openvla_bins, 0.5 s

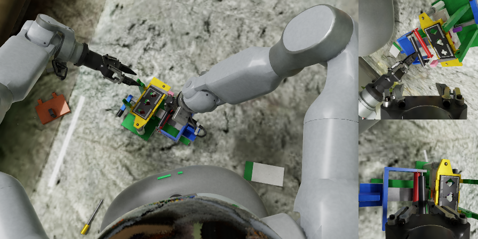R -38 -27 1127, -33 14 93, -83 -51 -22, 16. L -139 -129 1018, 79 30 53, -28 -60 75, 66. Camera 1261, 0 -24 -97

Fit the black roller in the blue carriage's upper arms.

126 132 128 128 126 127 0 128 128 128 128 128 128 174
